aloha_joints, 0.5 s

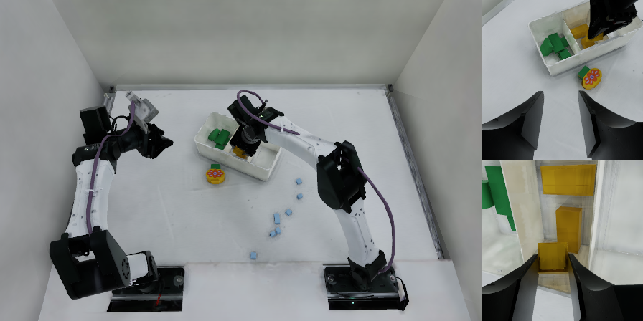R joints 40 128 111 -47 11 68, 405 39 90, 44 14 -88, -42 -84 -34, 31. L joints 12 73 62 -28 55 33, 344 251 247, 61 -71 -35, -76 -66 1, 41. Camera -173 42 969, 52 -1 -86, -1 -100 0
[0.217, 1.280, 1.083, -0.483, 0.967, 0.584, 0.43, 0.704, 2.228, 1.935, -0.821, 0.186, 1.186, 0.33]

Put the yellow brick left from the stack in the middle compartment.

[0.217, 1.291, 1.080, -0.477, 0.976, 0.589, 0.42, 0.715, 2.269, 1.926, -0.763, 0.253, 1.165, 0.00]
